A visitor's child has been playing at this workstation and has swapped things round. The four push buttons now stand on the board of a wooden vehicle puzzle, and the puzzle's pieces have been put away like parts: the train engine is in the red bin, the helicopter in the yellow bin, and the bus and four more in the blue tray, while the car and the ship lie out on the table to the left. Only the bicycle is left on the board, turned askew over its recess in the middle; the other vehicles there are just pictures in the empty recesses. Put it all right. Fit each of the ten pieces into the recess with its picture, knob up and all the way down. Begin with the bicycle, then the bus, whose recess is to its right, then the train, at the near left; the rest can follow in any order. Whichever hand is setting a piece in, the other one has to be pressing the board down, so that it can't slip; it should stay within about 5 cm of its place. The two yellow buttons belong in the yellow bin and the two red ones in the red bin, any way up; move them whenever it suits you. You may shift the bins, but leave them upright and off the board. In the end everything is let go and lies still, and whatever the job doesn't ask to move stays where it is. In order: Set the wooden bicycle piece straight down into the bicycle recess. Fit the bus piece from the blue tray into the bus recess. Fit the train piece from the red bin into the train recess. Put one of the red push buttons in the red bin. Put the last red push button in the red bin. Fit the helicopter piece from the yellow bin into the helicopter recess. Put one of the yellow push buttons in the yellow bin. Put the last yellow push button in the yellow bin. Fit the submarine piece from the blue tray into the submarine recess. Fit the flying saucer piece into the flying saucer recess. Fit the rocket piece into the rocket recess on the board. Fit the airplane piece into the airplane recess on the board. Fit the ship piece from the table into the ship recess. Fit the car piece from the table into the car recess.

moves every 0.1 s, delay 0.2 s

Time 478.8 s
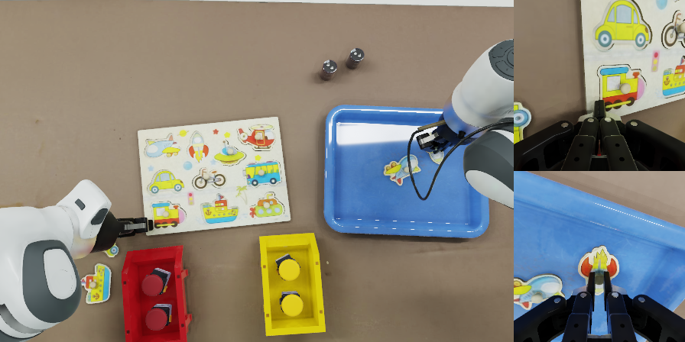C582 R599717291511598486596493528012e653629200 L450718251544589507589455509001e403584161

R499459499500480500490 L497519497497501503500
R490463499500476499490 L497519497497501503500
R481470499500474499490 L497519497497501503500
R471482499500474498490 L497519497497501503500
R464491499500473498490 L497519497497501503500
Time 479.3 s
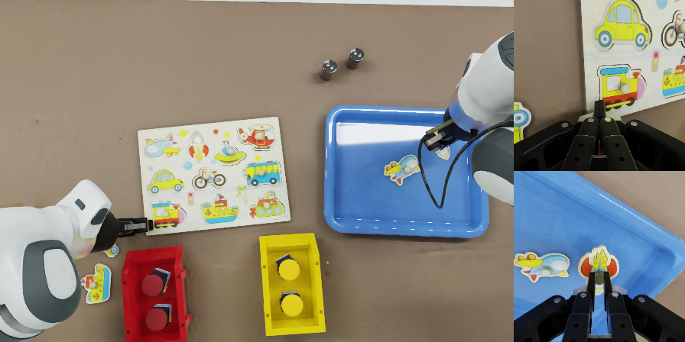C582 R596707292512599489588495547012e652627200 L450718251544589507589455509001e403584161

R460497499501473497490 L497519497497501503500
R460499499501472497490 L497519497497501503500
R460499499501472498490 L497519497497501503500
R460500499501472498490 L497519497497501503500
R460500499501472499490 L497519497497501503500
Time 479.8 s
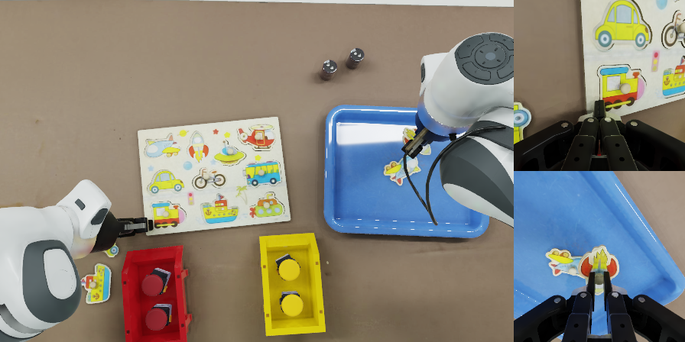C582 R581703292516599494564495577012e646626204 L450718251544589507589455509001e403584161

R459501499501473499490 L497519497497501503500
R458501500501473500490 L497519497497501503500
R457501501501472501490 L497519497497501503500
R456502502501472501490 L497519497497501503500
R455502502501472502490 L497519497497501503500
